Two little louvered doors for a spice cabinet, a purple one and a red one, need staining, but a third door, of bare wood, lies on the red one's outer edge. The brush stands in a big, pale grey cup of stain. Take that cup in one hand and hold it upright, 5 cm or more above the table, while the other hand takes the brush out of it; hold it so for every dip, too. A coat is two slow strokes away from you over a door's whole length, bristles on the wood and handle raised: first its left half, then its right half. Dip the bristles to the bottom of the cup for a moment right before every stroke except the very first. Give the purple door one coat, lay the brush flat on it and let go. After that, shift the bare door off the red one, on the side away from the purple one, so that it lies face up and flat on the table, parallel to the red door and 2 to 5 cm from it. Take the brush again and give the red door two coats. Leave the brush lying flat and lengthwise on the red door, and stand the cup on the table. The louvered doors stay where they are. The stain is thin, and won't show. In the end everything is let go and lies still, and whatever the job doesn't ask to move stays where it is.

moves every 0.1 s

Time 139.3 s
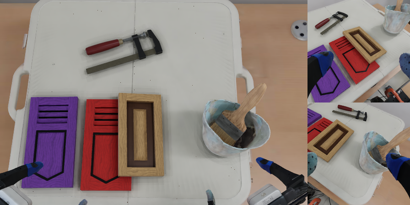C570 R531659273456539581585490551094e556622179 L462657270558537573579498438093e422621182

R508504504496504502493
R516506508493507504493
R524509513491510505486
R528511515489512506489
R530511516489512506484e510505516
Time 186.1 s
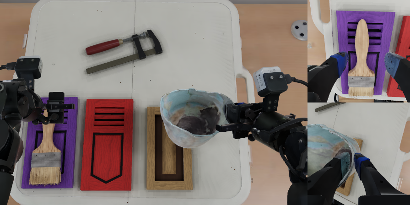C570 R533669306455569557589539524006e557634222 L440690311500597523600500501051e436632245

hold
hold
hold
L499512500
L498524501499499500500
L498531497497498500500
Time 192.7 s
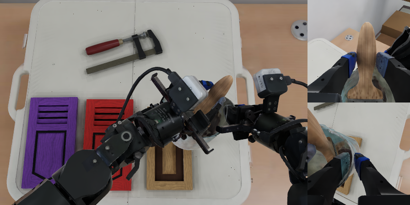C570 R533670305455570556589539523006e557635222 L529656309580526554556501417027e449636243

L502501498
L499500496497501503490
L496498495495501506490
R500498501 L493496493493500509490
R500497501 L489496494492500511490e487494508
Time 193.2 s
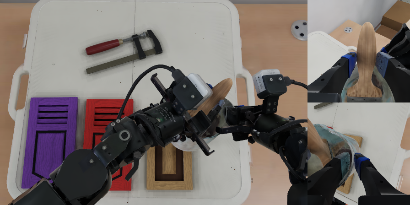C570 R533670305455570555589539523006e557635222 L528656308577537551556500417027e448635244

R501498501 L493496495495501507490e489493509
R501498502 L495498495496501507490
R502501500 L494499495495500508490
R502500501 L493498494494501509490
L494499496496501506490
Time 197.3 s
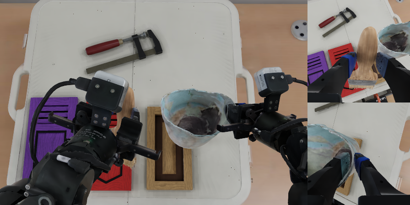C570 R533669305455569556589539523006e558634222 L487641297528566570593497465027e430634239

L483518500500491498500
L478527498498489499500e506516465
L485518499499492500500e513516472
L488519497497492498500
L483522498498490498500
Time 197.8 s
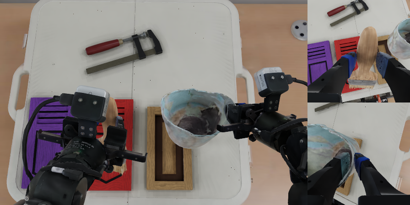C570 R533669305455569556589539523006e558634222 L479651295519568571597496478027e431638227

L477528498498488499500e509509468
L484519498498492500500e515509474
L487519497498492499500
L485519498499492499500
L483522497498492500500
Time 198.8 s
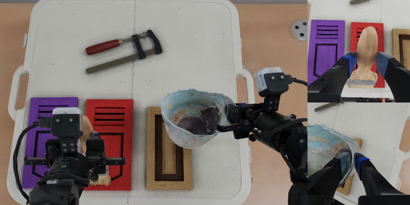C570 R533669305455569556589539523006e558634222 L467668293504572569600496498027e439642211

L498507502e511502494
L498506502e512502494
L498506502501497499500
L498506502
L499505502
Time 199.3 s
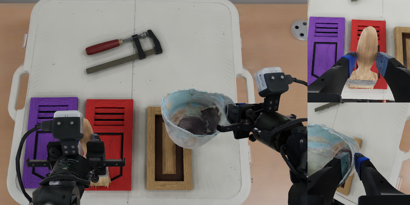C570 R533669305455569556589539523006e558634222 L466672293504572569600496498027e441642209

L499502502
L499499502
L500498502
L500498502
L500498502
L500498503
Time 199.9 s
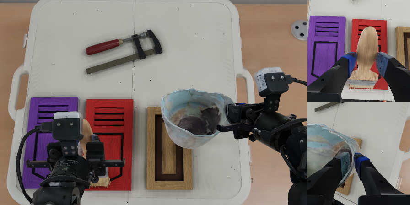C570 R533669305455569556589539523006e558634222 L466673293503572569600496499027e442642208

L500499502
hold
hold
hold
L499503500498500500500
L499507500497501499500
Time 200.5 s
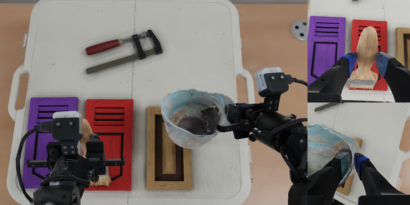C570 R533669305455569556589539523006e558634222 L466673293504572569600495500027e442642209

L499505507
L499503512500500500500
L499501515
L500500517502500500500
L499498519
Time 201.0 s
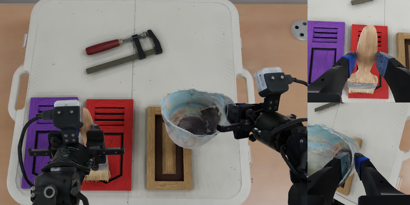C570 R533669305455569556589539523006e558634222 L466675299504572569600495499027e443643213

L500498518502500500500
L500497519503500500500
L500497518
L500497518502500500500e496499516
L500497519503500501500e495498517
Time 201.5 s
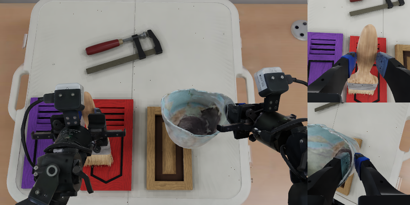C570 R533669305455569556589539523006e558634222 L467674307505570572600493500027e444643220

L499498518503501502500
L498498517
L499498518502500501500
L500497519
L501498518502500500500
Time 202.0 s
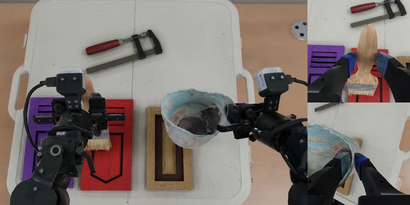C570 R533669305455569556589539523006e558634222 L466674316503568574600496499027e444642227

L500497518503500500500
L499498518e496496515
L500498518502500500500e495495516
L499497518503501501500
L497498518
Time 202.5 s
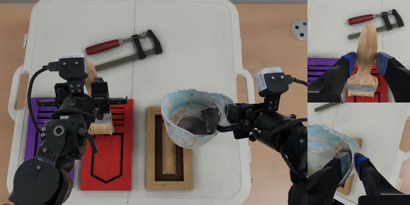C570 R533669305455569556589539523006e558634222 L467673324504565576600494499027e445640233

L498498517502500501500
L499497518
L501498518502501500500
L500497518503500500500
L499497517
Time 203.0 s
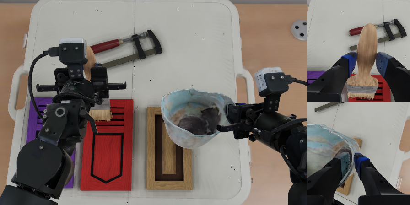C570 R533669305455569556589539523006e558634222 L466673332503562578600496499027e446638240

L500498518502500500500e498491516
L500497519e498490517
L498497518502501502500
L497497518503500501500
L500498517
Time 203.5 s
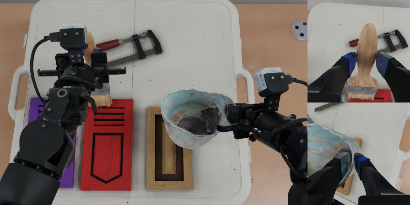C570 R533669305455569556589539523006e558634222 L466673340504560580600495499027e447634247

L502492513
L500486511
L500474506
L500466501
L500473501e487497502
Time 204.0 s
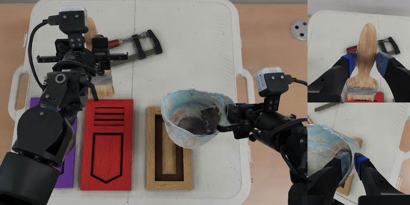C570 R533669305455569556589539523006e558634222 L467664343505559580600493499027e448631250

L497489501e490497502
L498499500
hold
hold
hold
L498499501
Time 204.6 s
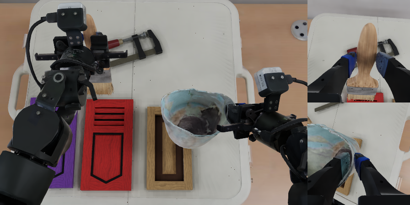C570 R533669305455569556589539523006e558634222 L467663343505559581600494499027e446631250

L498499501
hold
hold
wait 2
L510488494503505500500
L520475489505509499500
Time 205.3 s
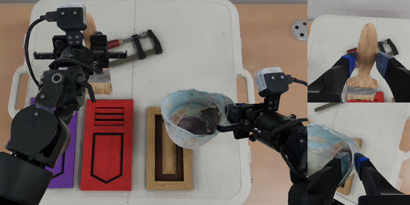C570 R533669305455569556589539523006e558634222 L468660342507558581600495495027e444631249

L530462484508513498500
L535457481509516498500
L535455478509517499500
L535456477509517498500
L535455476509517498500
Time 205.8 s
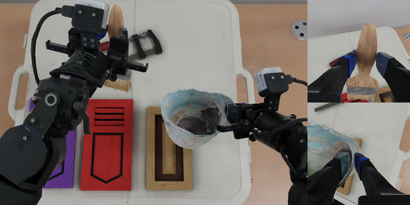C570 R533669305455569556589539523006e558634222 L484639332530546584595495468027e440633246

L535456476509517498500
L538459474509517497500
L539461473509516497500
L538472475507514497500
L536480478505512497500
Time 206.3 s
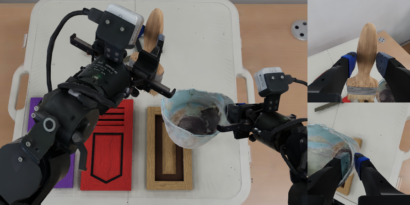C570 R533669305455569556589539523006e558634222 L501623320552534578584498445027e440632247

L535485479504511497500
L523489486503508498500
L524492486503507498500
L530494484503507497500
L538493479503510496500
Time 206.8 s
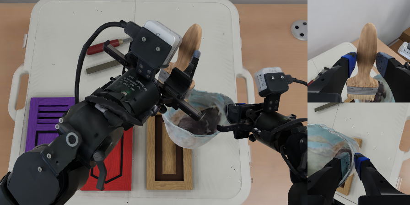C570 R533669305455569556589539523006e558634222 L514620312563530572575499434027e444633247

L525494486502507496500
L517509490502504497500
L517523491502504497500e497505492
L519531488500505499500e497505492
L509535494
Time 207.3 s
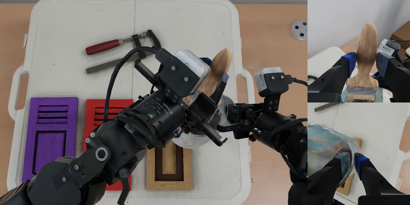C570 R533669305455569556589539523006e558634222 L524626306570524567569499428027e445635245

L502537499
L500542499
L500527499
L500525498
L501524499
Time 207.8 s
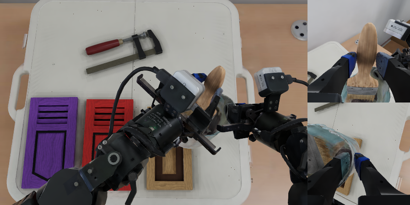C570 R533669305455569556589539523006e558634222 L524640307570524567569499428027e444637240

L501528499
L501523498
L501516499
L501513499e498499501
L502511499e498499502
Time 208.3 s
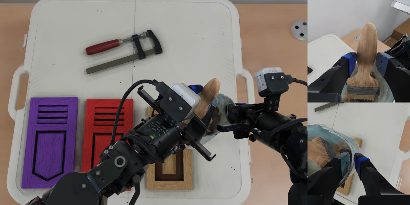C570 R533669305455569556589539523006e558634222 L524650306570526566569498428027e444638238

L502508499
L500506501
L500506500
L501504499
L502502499
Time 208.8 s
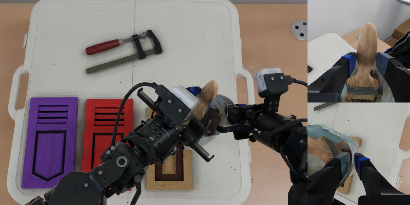C570 R533670305455570556589538523006e558634222 L523653307570525567570499428027e444638239

L502501498496501502500
L501501497493501505500
L500500497490501508500
R499498502 L501498497490501508500
R500498501 L500497497490500509500
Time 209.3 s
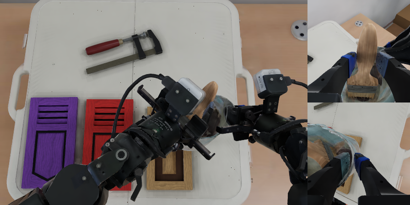C570 R533670305455570555589539523006e558634222 L522654306566543562569499428027e444636242

L499499497489500510500
L499499498490500509500e502489517
L500499498491500508500e502489516
L502499497496501504500
L501500498
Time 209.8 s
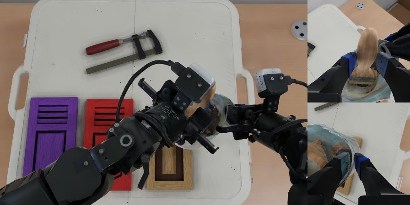C570 R533670305455569556589539523006e558634222 L521654306559558556570499428027e445632248

L501501498
L502501498
L503501498
L502501498
L501501498
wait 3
L502482501502500498500
L503464503504500496500
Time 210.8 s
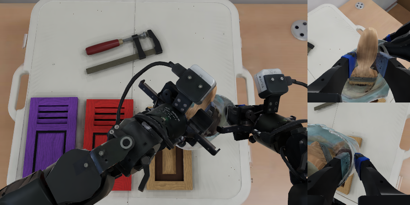C570 R533670305455570556589539523006e558634222 L522652305560558556569498428027e445632249

L503446504505501496500
L501435506504500497500
L499432505504500497500
L500431503503500498500
L487451495500497501500
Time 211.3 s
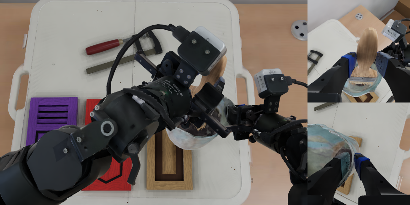C570 R533670305455570556589539523006e558634222 L521626305560556557570497429027e446624257

L476468488499494502500
L477485488499495502500
L475496491499494503500e480493501
L471504489497492503500e478495499
L471507488497492504500
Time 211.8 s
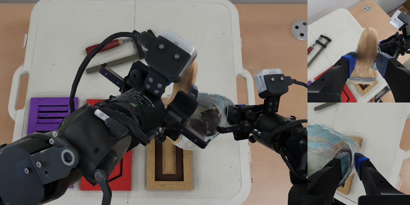C570 R533670305455570556589539523006e558634222 L509623299550563560578497438027e439621258

L475513490497491504500
L476522492496489504500
L477525492496489503500
L479527494496489503500
L481530496497488503500e501523478
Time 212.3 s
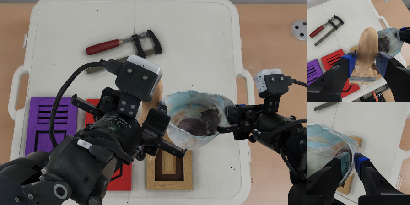C570 R533670305455570556589539523006e558634222 L497634296533568565589499455027e434625253

L484531496496488502500e506526474
L486533493494489500500
L484532496495488501500
L484530498497487501500e510521471
L485531499497487501500e512520469
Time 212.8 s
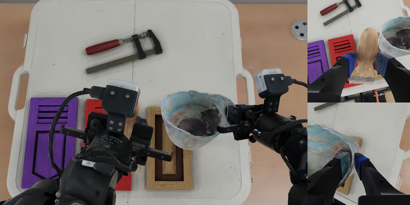C570 R533670305455570556589539523006e558634222 L489649295517573566597500475027e436635239

L484533497496487501500
L482532497496487501500
L483531498497488501500
L484533498497488501500
L484532497497488501500e517509473
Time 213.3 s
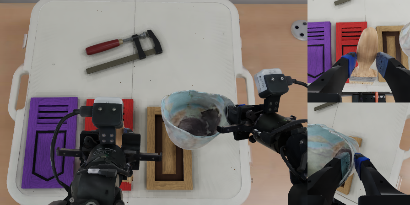C570 R533670305455570556589539523006e558634222 L481665293502576564600501495027e440641226

L489531498498492501500e517507475
L495531499499496500500
L497520500
L497507501
L499501507
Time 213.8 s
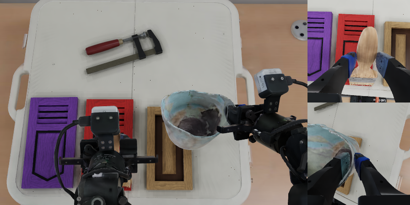C570 R533670305455570556589539523006e558634222 L479674293498577564600502501027e445643220

L499501514501500501500
L499500517e517501502
L498498519502500500500e519501501
L498498519503499499500
L498499519
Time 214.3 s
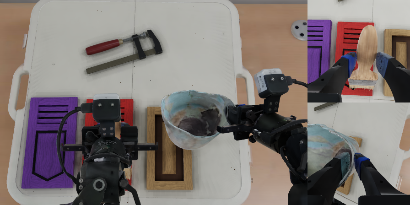C570 R533670305455570556589539523006e558634222 L479675300498576564600502500027e450643222

L498497520503499500500
L498495522504499500500
L499496520503500500500
L499496521503500500500
L499496521503499500500
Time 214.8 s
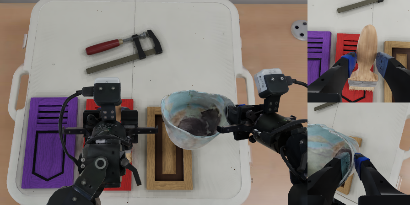C570 R533670305455570556589539523006e558634222 L479675308498574567600502500027e452642227

L498496521503499500500
L499495521504500500500
L499495521504500500500
L499496520
L499496520503500500500
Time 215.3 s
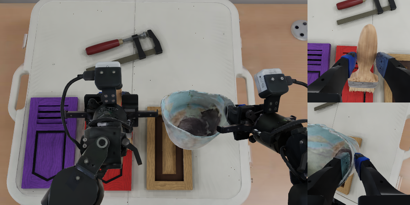C570 R533670305455570556589539523006e558634222 L479674316498572569600502500027e453641233

L498495521504500500500
L499496520503500500500e498494517
L499496520e498493518
L498494521504500501500
L497495521504499501500
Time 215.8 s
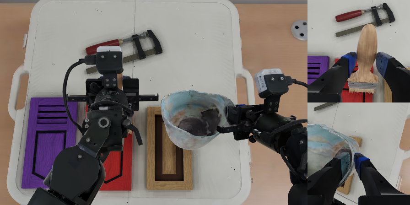C570 R533670305455570556589539523006e558634222 L479674324498569572600502500027e454638239

L498496520
L500496520503500499500
L499495521504500499500
L499496520e499490517
L499495520503500500500e499488518
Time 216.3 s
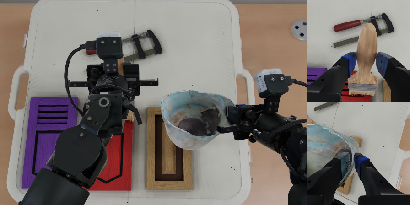C570 R533670305455570556589539523006e558634222 L480674332500568574600500500027e456634245

L498494521504500502500
L497495520503500501500
L500496519503500500500
L500495520503500500500
L500489516
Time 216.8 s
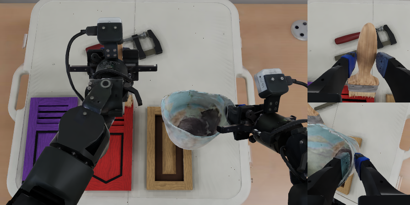C570 R533670305455570556589539523006e558634222 L479674340498565576600503500027e458629252

L499483513
L500472507
L500464503e484497505
L500472504e486497504
L498486504503501501500
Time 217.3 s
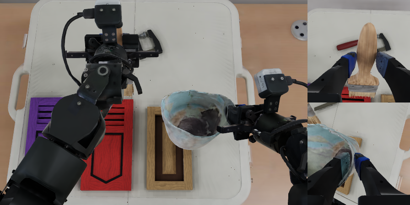C570 R533670305455570556589539523006e558634222 L480664342499564576600502500027e455627254

L499496502
L499497502
L498497501
L498498501
L499498501
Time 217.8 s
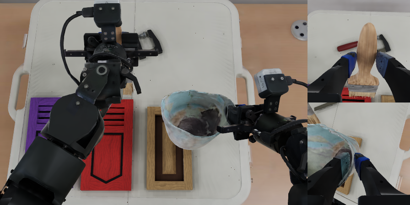C570 R533670305455570556589539523006e558634222 L479663342499564577600502500027e454627254

hold
hold
L507487495502505499500
L513474491505509499500
L519460487509514498500
L522455483509517497500
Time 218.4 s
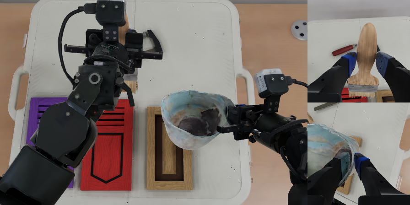C570 R533670305455570556589539523006e558634222 L485652338512559580599499486027e449629252

L522453481509517497500
L521453482510517497500
L522454480510518497500
L520456479509517497500
L524459477509517497500
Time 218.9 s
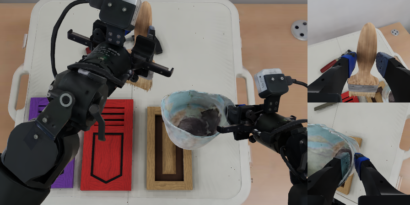C570 R533670305455570556589539523006e558634222 L496630328540546580590498456027e442630250

L527461475509516496500
L529472475507514497500
L528480477506512497500
L530486478505511498500
L520491486503507498500
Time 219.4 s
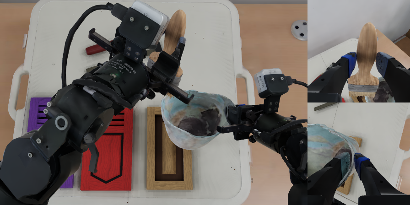C570 R533670305455570556589539523006e558634222 L508619317557536574579500439027e442630250

L522495485502507498500e502499502
L527496482503507498500e504500501
L534495477504509497500
L523494486503506497500
L515510490502504498500
